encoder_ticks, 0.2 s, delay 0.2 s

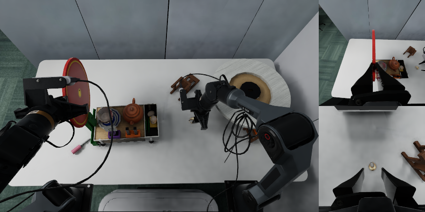R joints 22 111 -63 10 46 -78, 307 -148 58, -1 17 -99, 100 6 0, 45. L joints -35 51 -58 33 66 -44, 242 265 347, 72 7 -69, 7 -100 -2, 8. Camera 2 12 837, 41 -2 -91, -1 -100 1
2300,3307,1326,2162,2577,1156,45,1652,2624,1386,2422,2802,1544,8

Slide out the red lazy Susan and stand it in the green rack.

2300,3307,1326,2162,2577,1156,45,1660,2618,1400,2404,2799,1550,0
